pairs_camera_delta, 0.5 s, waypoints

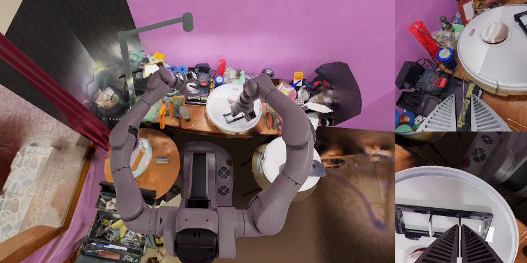R 217 -99 1220, -9 24 97, -88 44 -19, 4. L -9 -256 1228, 48 -1 88, 28 95 -14, 24. Camera 1407, -1 -36 -93

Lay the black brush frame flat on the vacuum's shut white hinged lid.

R: position x=-5 y=-2 z=+3 rotation rx=+0.4 ry=-0.4 rz=+0.1 grip=-4 | L: position x=+0 y=+0 z=+0 grip=+1
